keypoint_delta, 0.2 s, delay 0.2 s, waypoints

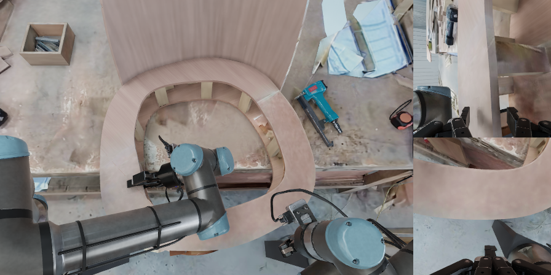R 246 757 -8, 0 100 -1, 90 0 43, 0. L -202 853 154, -86 49 -13, 48 87 7, 54. Camera 999, 2 94 35, 100 -2 0

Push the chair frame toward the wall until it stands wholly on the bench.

R499500498501500503501500503 L540471500502502500498494500
